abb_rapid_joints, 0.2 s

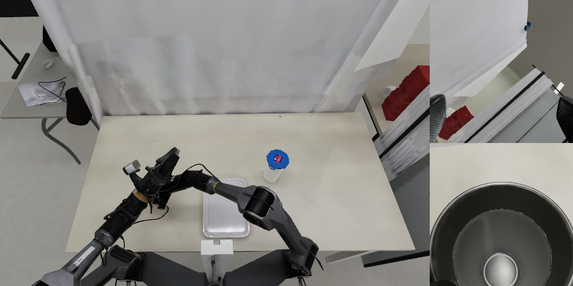R joints 56 127 -95 52 27 -68, 249 234 139, 5 77 -64, 100 -8 -2, 82. L joints -24 56 -26 23 -54 -81, 243 107 435, 65 -65 40, -62 -14 77, 99. Camera -104 -16 1066, 52 1 -85, -2 -100 -2
T_ROB_R: MoveAbsJ [56.3,126.7,-95.2,52.5,27.1,-68.1], vmax, fine, tool0;
T_ROB_R: g_MoveTo 82.0;
T_ROB_L: MoveAbsJ [-24.4,56.0,-25.6,22.6,-54.2,-80.7], vmax, fine, tool0;
T_ROB_L: g_MoveTo 98.7;

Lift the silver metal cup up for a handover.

T_ROB_R: MoveAbsJ [56.3,125.5,-95.5,51.7,27.1,-67.6], vmax, fine, tool0;
T_ROB_R: g_MoveTo 65.9;
T_ROB_L: g_MoveTo 99.4;
